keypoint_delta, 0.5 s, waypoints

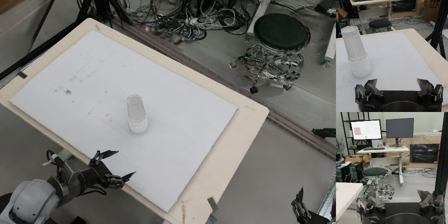R 442 853 245, 41 25 88, 91 1 -42, 88. L -133 854 343, 61 57 55, 66 1 -75, 88. Camera 1004, 0 85 53, 100 0 0

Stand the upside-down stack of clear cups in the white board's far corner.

L498508528498494521484496507
